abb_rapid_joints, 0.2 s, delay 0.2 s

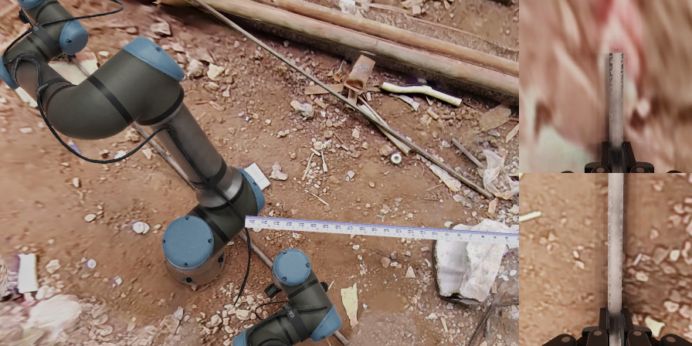R joints -3 -95 -135 -38 89 166, 157 103 18, 0 0 -100, -98 -19 0, 12. L joints 11 -124 -92 -56 91 1, -3 943 19, 0 0 -100, 98 19 -1, 12. Camera 9 -2 1608, 15 23 -96, 84 -55 0
T_ROB_R: MoveAbsJ [-3.3,-95.3,-135.4,-37.9,89.5,165.5], vmax, fine, tool0;
T_ROB_R: g_MoveTo 11.8;
T_ROB_L: MoveAbsJ [11.5,-123.8,-91.9,-55.9,91.1,0.5], vmax, fine, tool0;
T_ROB_L: g_MoveTo 11.8;

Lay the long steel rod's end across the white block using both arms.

T_ROB_R: MoveAbsJ [-3.8,-94.6,-134.9,-38.9,89.5,165.0], vmax, fine, tool0;
T_ROB_R: g_MoveTo 0.5;
T_ROB_L: MoveAbsJ [11.6,-123.1,-91.9,-56.4,91.1,0.6], vmax, fine, tool0;
T_ROB_L: g_MoveTo 0.2;
